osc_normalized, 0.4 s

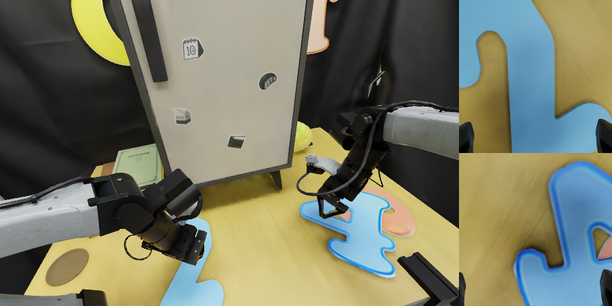R 302 -193 135, 4 19 -98, 77 -63 -9, 97. L 172 172 101, 29 -9 -95, -22 -97 3, 87. Camera -81 0 550, 82 14 -56, 12 -99 -7

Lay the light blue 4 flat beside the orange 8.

[0.159, -0.349, -0.109, -0.113, 0.104, -0.918, -1.00, 0.000, 0.000, 0.000, 0.000, 0.000, 0.000, -0.80]
